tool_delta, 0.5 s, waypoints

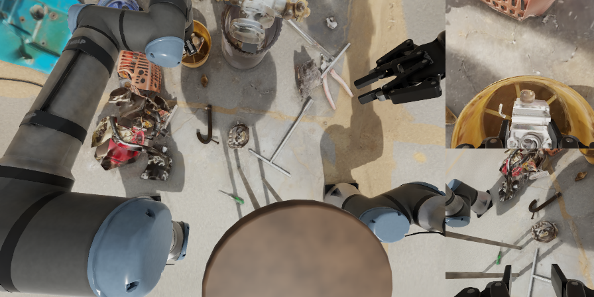R 301 387 75, -63 68 -37, 22 61 76, 44. L -112 692 287, -6 100 -1, -47 -1 88, 43. Camera 761, 3 99 -12, 100 -3 0

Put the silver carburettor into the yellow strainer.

R500500500500500500499 L498499535500500500460
